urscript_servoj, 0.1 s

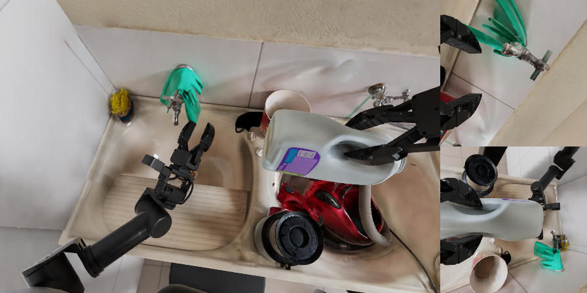R joints -159 -70 136 -115 -63 40 71, 389 -226 380, 1 55 -83, 100 -8 -4, 54. L joints -4 34 -44 -100 53 -36 12, 511 122 169, 95 -25 20, -32 -78 53, 78. Camera 174 13 757, 41 6 -91, 14 -99 0
servoj([-2.7807, -1.2202, 2.3776, -2.0027, -1.0961, 0.6930, 1.2341]) # right
rq_move(123) # right
servoj([-0.0723, 0.5962, -0.7755, -1.7514, 0.9276, -0.6365, 0.2131]) # left
rq_move(66) # left

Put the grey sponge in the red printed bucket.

servoj([-2.6166, -1.2286, 2.2642, -2.1488, -1.2442, 0.7822, 0.9311]) # right
rq_move(219) # right
servoj([-0.0219, 0.4874, -0.6975, -1.5698, 0.6414, -0.7686, 0.3480]) # left
rq_move(65) # left
